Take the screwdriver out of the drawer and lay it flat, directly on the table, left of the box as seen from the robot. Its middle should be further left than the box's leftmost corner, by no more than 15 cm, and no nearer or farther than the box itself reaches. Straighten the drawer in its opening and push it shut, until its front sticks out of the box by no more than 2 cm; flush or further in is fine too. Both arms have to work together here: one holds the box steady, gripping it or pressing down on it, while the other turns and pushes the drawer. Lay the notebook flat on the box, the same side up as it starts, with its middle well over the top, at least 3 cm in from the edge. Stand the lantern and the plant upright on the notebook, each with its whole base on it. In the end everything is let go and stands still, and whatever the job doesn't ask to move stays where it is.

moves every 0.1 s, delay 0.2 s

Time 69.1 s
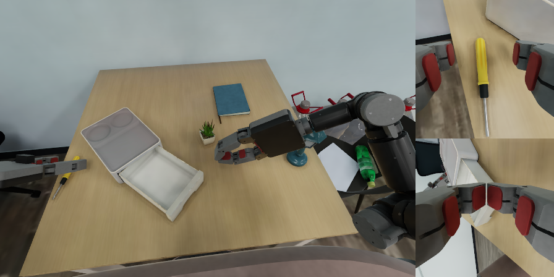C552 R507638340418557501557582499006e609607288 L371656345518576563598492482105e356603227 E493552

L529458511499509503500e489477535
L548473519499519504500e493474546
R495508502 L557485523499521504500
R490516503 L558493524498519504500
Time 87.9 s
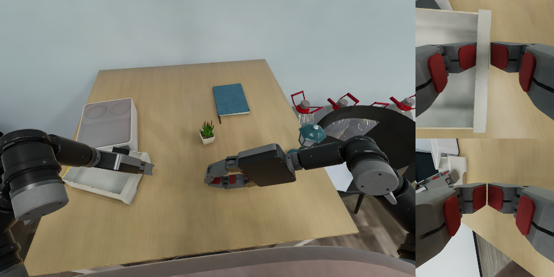C552 R499649325419557510557582492006e618616273 L440656338509591541598499479008e394603270 E493552

hold
L500500500500500500507
hold
L500501500500500500506
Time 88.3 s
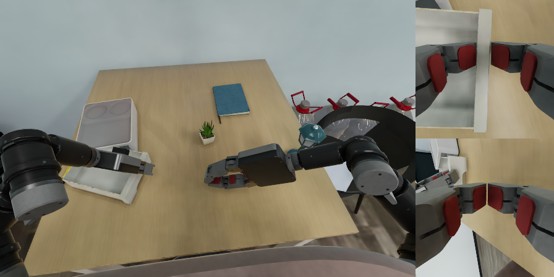C552 R499649325419557510557582492006e618616273 L440656338509591541598499479009e394603270 E493552

hold
L500500500500500500507
hold
L500501500500500500505
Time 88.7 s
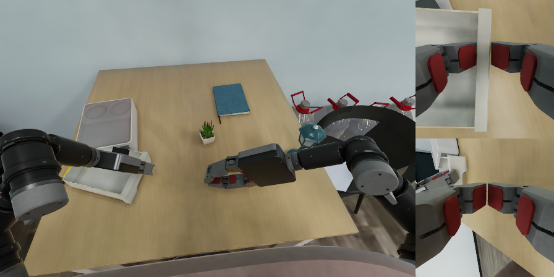C552 R499649325419557510557582492006e618616273 L440656338509591541598499479009e394603270 E493552

hold
L500500500500500500505
hold
hold
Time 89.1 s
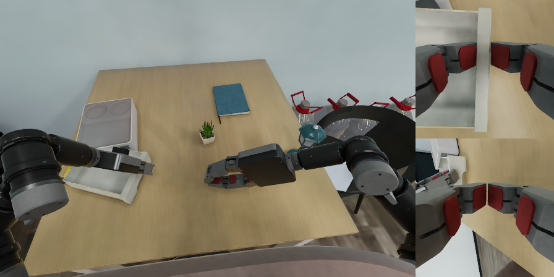C552 R499649325419557510557582492006e618616273 L440656338510591541598499479010e394603270 E493552

hold
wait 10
L502500497500501500500
L504500495500503500500
L504501493500507500500
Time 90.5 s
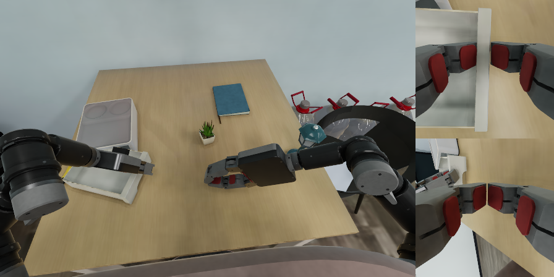C552 R499649325419557510557582492006e618616273 L440656338510591541598499479009e394603269 E493552

L503501491500510500500e503510491
L501500491500511500500e502511489
L501500490500512499500
L499500489500513499500
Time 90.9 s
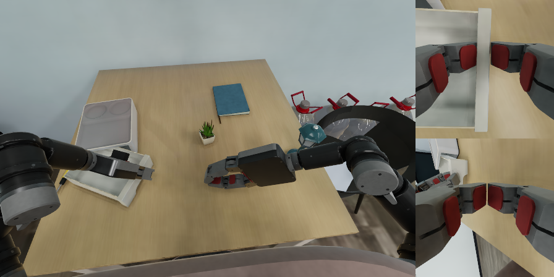C552 R499649325419557510557582492006e618616273 L442656334515591539594499465009e393605267 E493552

L498501487500512500500
L497501486500512500500e495506491
L497501485500513500500e496507491
L497500485500512500500
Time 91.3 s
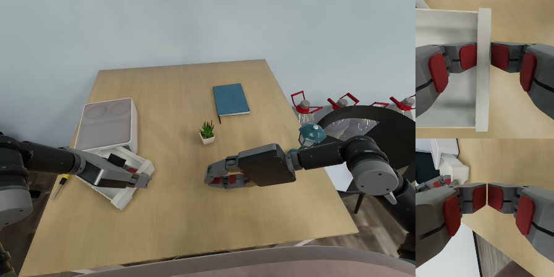C552 R499649325419557510557582492006e618616273 L441656330522591536586499449009e389606264 E493552

L497500485500512500500
L495501485500512500500
L494500485500512500500
L494500485500511500500e515500477
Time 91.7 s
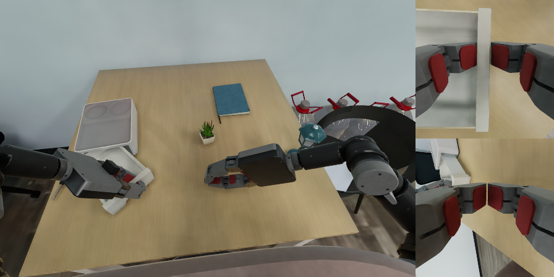C552 R499649325419557510557582492006e618615272 L440656323529591531574499433009e386608260 E493552

R500498499 L494498483500510500500e529499473
L498498486500506498500
R500503500 L498498491500504499500
R500507501 L501499496
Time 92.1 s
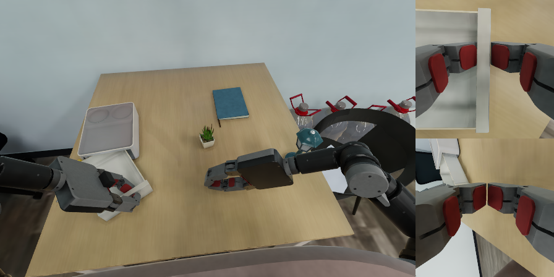C552 R495656326419558511557582492006e614619271 L433665318533591526561500421009e388617255 E493552

R500507500 Le509500499
R500505500
R500503500
hold
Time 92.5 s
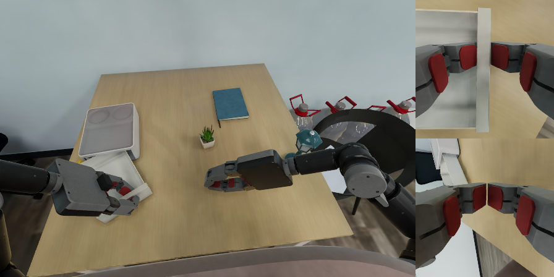C552 R498655323419558512557582491006e616617266 L436663314535590525558500419009e399617251 E493552

hold
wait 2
L500500499
L499499499500502500500
L500499499500505499500
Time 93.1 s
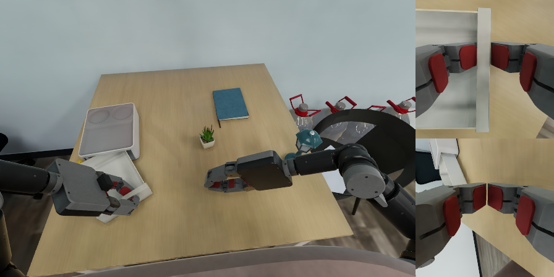C552 R498656323419558512557582492006e616617266 L436663314535591525558500418009e399616252 E493552

L498500499500506500500
L496500495500508500500
L495499491500509500500
L493499490500509500500e501498502
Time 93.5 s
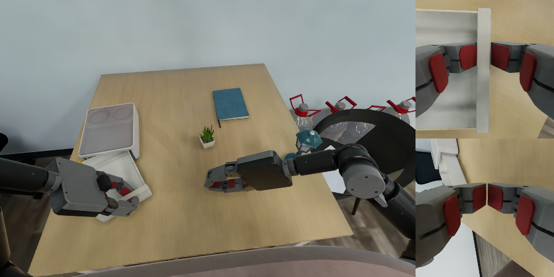C552 R498656323419558512557582491006e616617266 L436663313538590521550499413009e398616252 E493552

L494499490500509500500e502498502
L494499490500508500500
L492500490500508500500
L493500493500505500500
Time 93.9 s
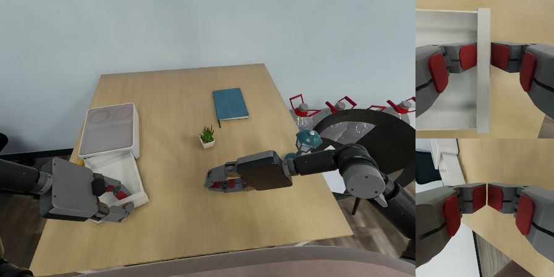C552 R498656323419558512557582492006e616617266 L433663309539590517540499408009e397615253 E493552

L495499496500503500500
L498499497e507499501
Le508500501
hold
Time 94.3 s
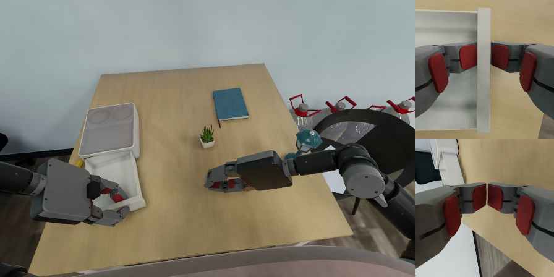C552 R498656323419558511557582492006e616617266 L430664306540591513533499406009e394615253 E493552

hold
hold
hold
L500500500500502500500
L500500499500503500500
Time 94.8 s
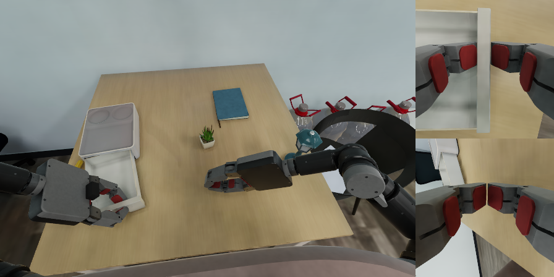C552 R498656323419558512557582491006e616617266 L430663306540591514533499406009e396615253 E493552

L500499499500504500500
L497499499500505500500
L494500498500505500500e502497503
L494500499500504500500e504497503
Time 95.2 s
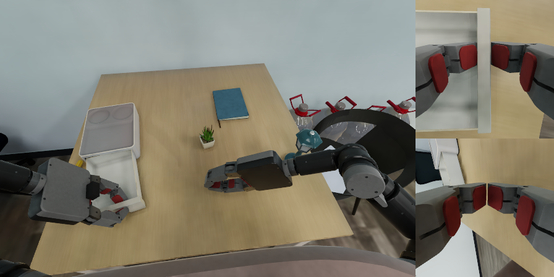C552 R498656323419558512557582491006e616617266 L431663305541590512529499404009e395614254 E493552

L496499501
L495499504500502500500
L495499506
L495499506500502500500
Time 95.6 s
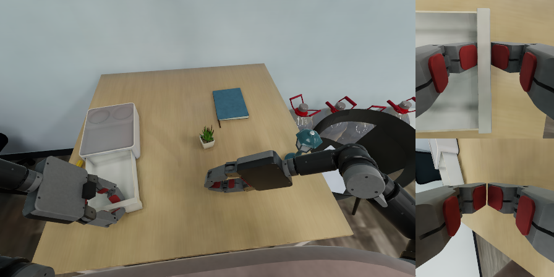C552 R498656323419558511557582491006e616617266 L428663306541591510525499403009e395613255 E493552

L495500506
L495500507500502500500
L495499507
L495499506500502499500e501495505
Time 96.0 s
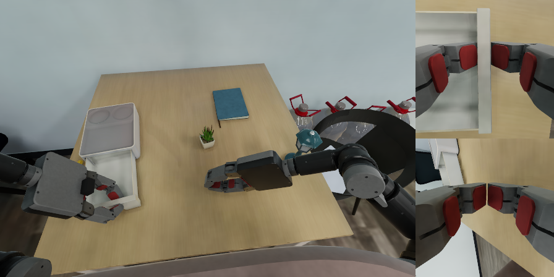C552 R498656323419558511557582491006e616617266 L426663308541591509523499403009e393611257 E493552

L495499506e502496505
L499499504
hold
hold
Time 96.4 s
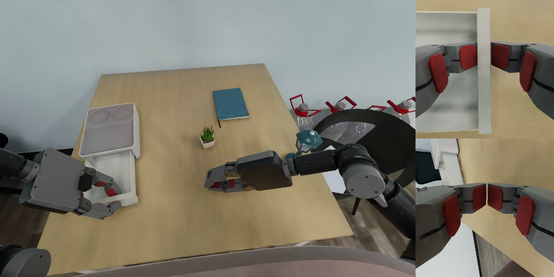C552 R498656323419558511557582491006e616617266 L424663311542590508521499402009e392610260 E493552

hold
L499499504
L498500509
L499500511
L500499511
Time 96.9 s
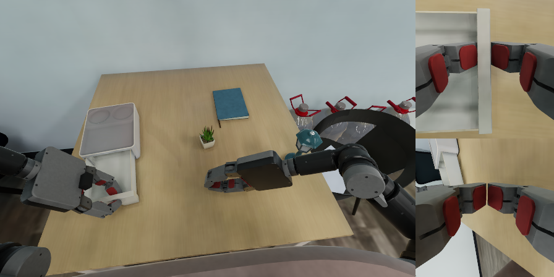C552 R498656323419558511557582491006e616617266 L424663312542590508521499402009e392609260 E493552

L504499507500499500500
L508499502500497500500
L513499499500496500500
L516500498500495500500
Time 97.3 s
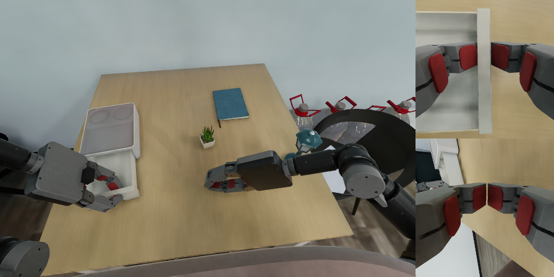C552 R498656323419558511557582491006e616617266 L424663316542590509523499403009e392608262 E493552

L517500497500495500500
L518500497500496500500
L518500498501496500500
L518499498501497500500
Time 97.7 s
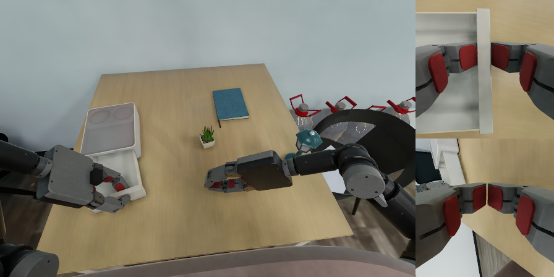C552 R498656323419558511557582491006e616617266 L431663316541590513532499405009e398610260 E493552

L514499498500498500500
L510500499500498500500
L505500500
hold
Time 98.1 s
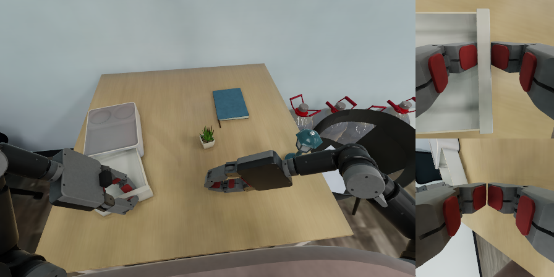C552 R498656323419558511557582491006e616617266 L437663315540591515537499407009e403612258 E493552

hold
hold
L499500500500502500500
L496500501
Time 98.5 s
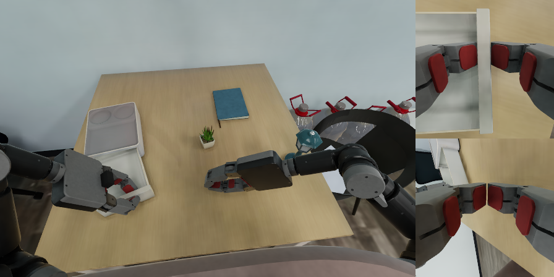C552 R498656323419558511557582491006e616617266 L438664315540590515537499407009e404612258 E493552

L493499503500503500500
L491499503500505500500
L490499506500504500500
L490500509500503500500
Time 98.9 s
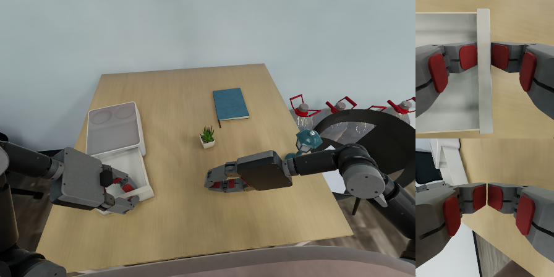C552 R498656323419558511557582491006e616617266 L436663315541590513532500405009e402611259 E493552

L490500512500503500500
L490499514500503500500
L493498515
L495499515499501500500
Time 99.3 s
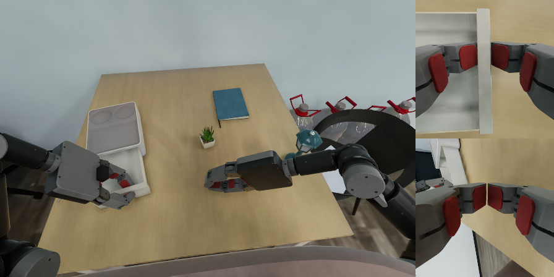C552 R498656323419558511557582491006e616617266 L432664320541590511527500404009e398608263 E493552

L503499512500499500500
L511499509500495500500
L516499508500494500500
L517499508500495500500
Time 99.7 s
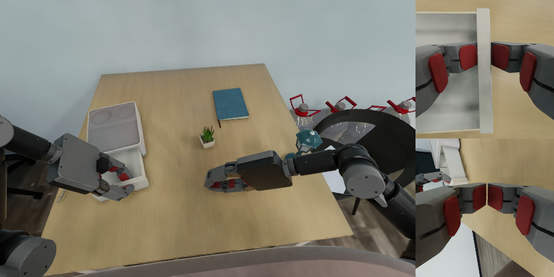C552 R498656323419558511557582492006e616617266 L433663326541591512531499405009e397606266 E493552

L518500509500495499500
L518500509500494499500
L517499509500494500500
L516500508500495500500
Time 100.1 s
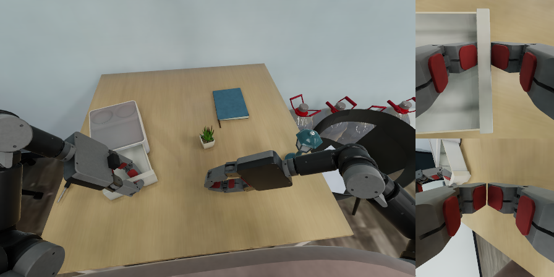C552 R498656323419558511557582491006e616617266 L440663330540590517540499408009e403606265 E493552

L512500506
L507500504500498500500
L503500501
Le495500501
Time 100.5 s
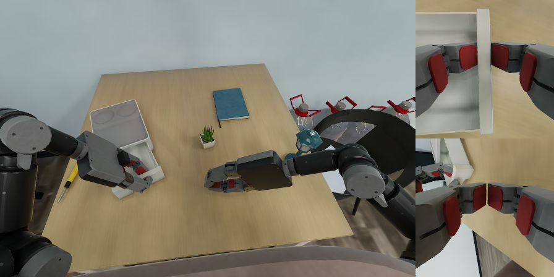C552 R498656323419558511557582491006e616617266 L445663333539590519545499411009e406606265 E493552

Le494499501
hold
hold
hold
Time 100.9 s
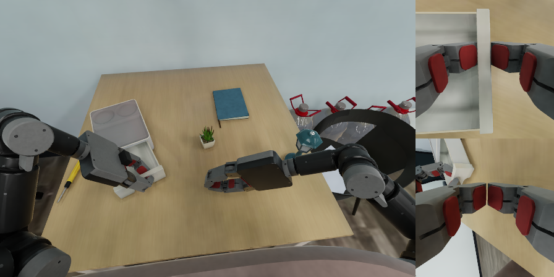C552 R498656323419558511557582491006e616617266 L446663333538590519546499411009e406606265 E493552

L500499500500500500540
L500499500500500500540
L500500500500500500515
hold
hold
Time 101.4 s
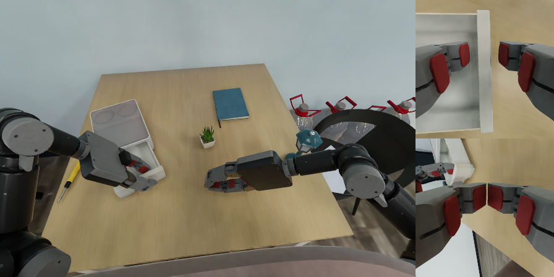C552 R498656323419558511557582491006e616617266 L446663333539590519545499411050e406606265 E493552

hold
L500499500500500500505
hold
hold
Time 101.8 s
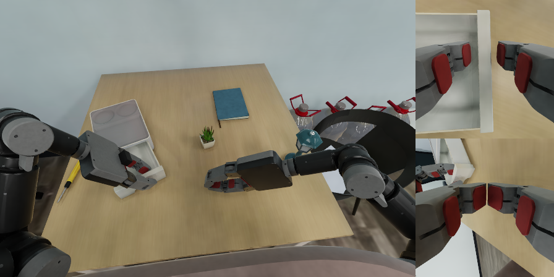C552 R498656323419558511557582491006e616617266 L446663333539590519546499411051e406606265 E493552

hold
hold
hold
L500500500500500500505
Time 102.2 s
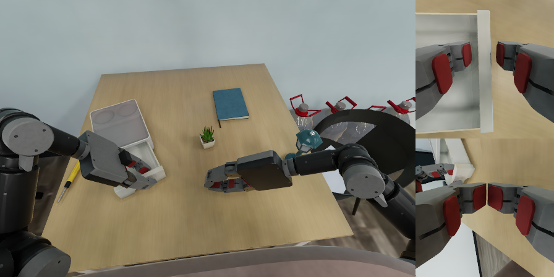C552 R498656323419558511557582491006e616617266 L446663333539590519545499411047e406606265 E493552

hold
hold
hold
hold
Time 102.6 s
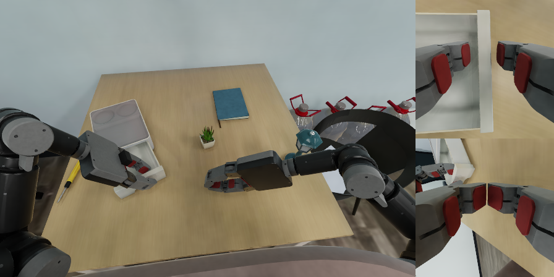C552 R498656323419558511557582491006e616617266 L446663333539590519546499411049e406606265 E493552

L500500500500500500506
L500500500500500500505
hold
hold
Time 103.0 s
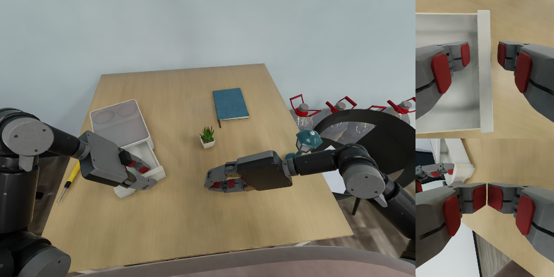C552 R498656323419558511557582491006e616617266 L446663333539590519546500411052e406606265 E493552

hold
hold
L500499500500500500505
hold
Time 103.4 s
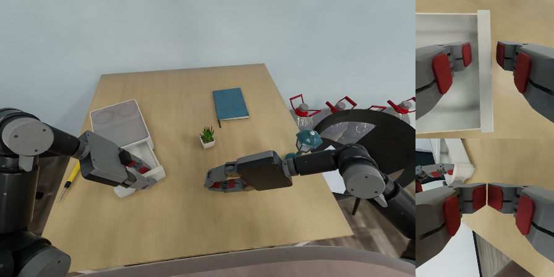C552 R498656323419558511557582491006e616617266 L446663333539590519546500411050e406606265 E493552

hold
hold
hold
L500500500500500500505
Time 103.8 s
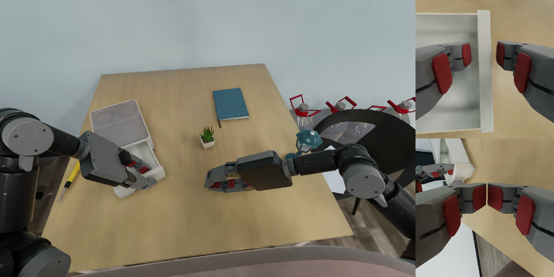C552 R498656323419558511557582491006e616617266 L446663333539590519546500411047e406606265 E493552

L500500500500500500505
hold
hold
hold
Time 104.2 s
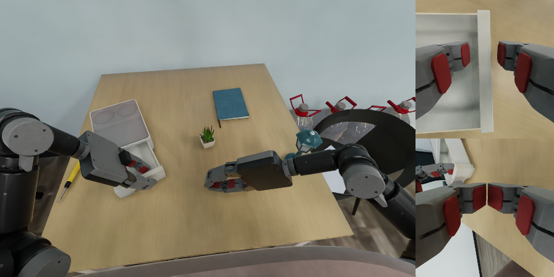C552 R498656323419558511557582491006e616617266 L446663333539590519546500411052e406606265 E493552

hold
L500500500500500500505
hold
hold
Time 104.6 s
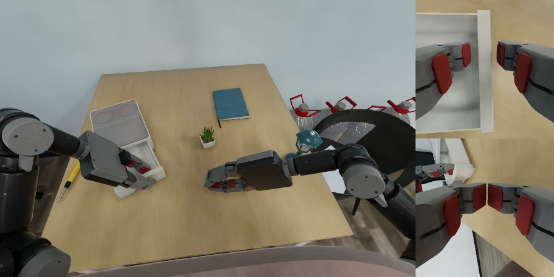C552 R498656323419558511557582491006e616617266 L446663333539590519546500411051e406606265 E493552

hold
hold
L500499500500500500505
L500499500500500500506
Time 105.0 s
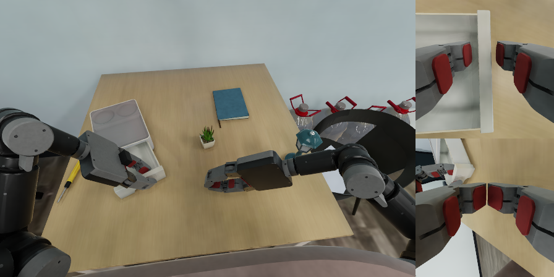C552 R498656323419558511557582491006e616617266 L446663333539590519546500411047e406606265 E493552

hold
hold
hold
L500487500
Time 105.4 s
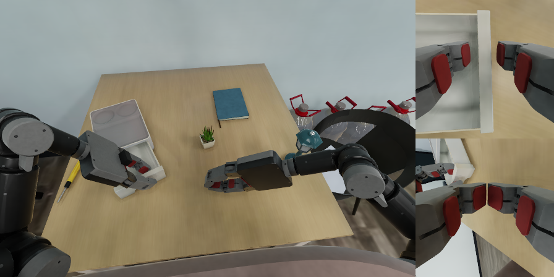C552 R498656323419558511557582491006e616617266 L446663333539590519546500411048e406606266 E493552

L500475500500500500505
L499466503500495500540
L499460505499490500540
L484463513499482501531e499483515
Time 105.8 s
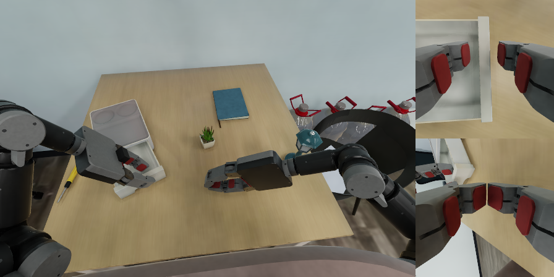C552 R498656323419558511557582491006e616617266 L445657333538591519547499412064e407603268 E493552

L468468519500475501518e493484513
L452483521500475502505
L444495523499476501500
L441498523498475501500
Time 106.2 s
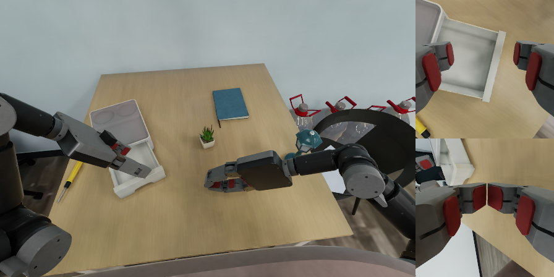C552 R498656323419558511557582491006e616617266 L433642340528591530574499433106e406596274 E493552

L441498523498475501500
L441498523499475501500
L440498523499475502500
L449501519499478501500
